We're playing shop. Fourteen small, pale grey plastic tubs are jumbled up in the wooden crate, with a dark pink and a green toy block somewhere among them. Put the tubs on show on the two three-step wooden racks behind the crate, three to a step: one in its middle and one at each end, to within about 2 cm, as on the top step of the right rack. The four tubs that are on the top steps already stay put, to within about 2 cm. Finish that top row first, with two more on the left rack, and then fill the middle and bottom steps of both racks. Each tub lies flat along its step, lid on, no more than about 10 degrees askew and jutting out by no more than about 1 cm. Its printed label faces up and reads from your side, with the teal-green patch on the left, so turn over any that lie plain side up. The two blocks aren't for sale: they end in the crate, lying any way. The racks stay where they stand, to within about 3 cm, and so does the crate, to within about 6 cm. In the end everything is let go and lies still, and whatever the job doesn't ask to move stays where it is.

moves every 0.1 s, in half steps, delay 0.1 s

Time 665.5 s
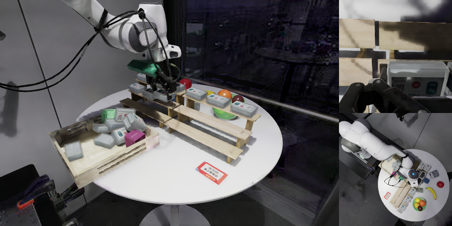C529 R490588431507599512425497566076e413476340

R526528511494504494490
R526528511494504494490
R526526511494504494490
R521526512496504496490
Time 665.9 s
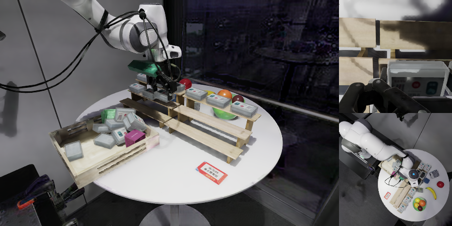C529 R491589431508599511425499567076e414477341

R517522511
R510514507
R506504503
R501496499
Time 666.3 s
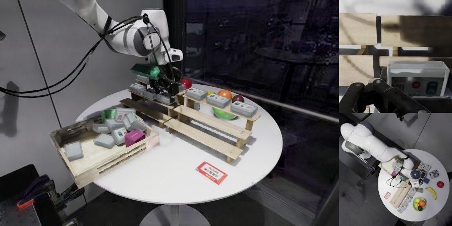C529 R493592433509599510426500568076e415479343

R499492496
R497492494
R496494493
R496494493
